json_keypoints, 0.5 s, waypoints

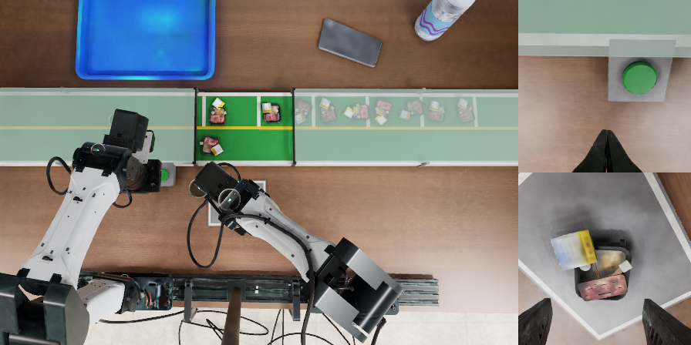R 191 -4 38, 0 0 -100, 82 -58 0, 56. L 246 213 90, -2 0 -100, 1 -100 0, 0. Camera 157 -17 998, 12 -2 -99, 2 -100 2
{"right": {"points": [191.9, -3.6, 157.9, 160.4, 17.7, 37.9, 222.3, -25.9, 37.9]}, "left": {"points": [248.5, 212.7, 210.1, 245.9, 202.9, 90.1, 245.6, 222.9, 90.2]}}

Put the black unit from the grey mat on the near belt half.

{"right": {"points": [191.7, -4.7, 141.3, 158.8, 12.6, 21.2, 222.6, -26.5, 21.4]}}
